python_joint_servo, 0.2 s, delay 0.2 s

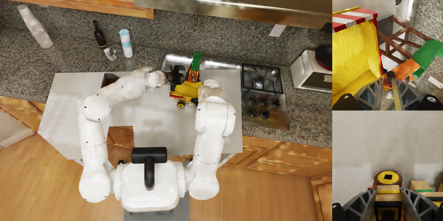R joints -116 88 78 -106 2 -31 -3, 461 -298 90, 27 -8 -96, 24 97 -1, 31. L joints -32 -83 41 -72 114 3 19, 588 -190 192, 44 -70 -56, 67 -16 73, 11. Camera -117 -39 1085, 48 -3 -88, -3 -100 2
right.servo_j([-2.019, 1.537, 1.358, -1.858, 0.040, -0.543, -0.048])
right.gripper.move(0.031)
left.servo_j([-0.552, -1.445, 0.714, -1.256, 1.988, 0.054, 0.330])
left.gripper.move(0.011)

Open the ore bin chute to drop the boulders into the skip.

right.gripper.move(0.000)
left.servo_j([-0.547, -1.460, 0.739, -1.249, 1.967, 0.071, 0.321])
left.gripper.move(0.010)
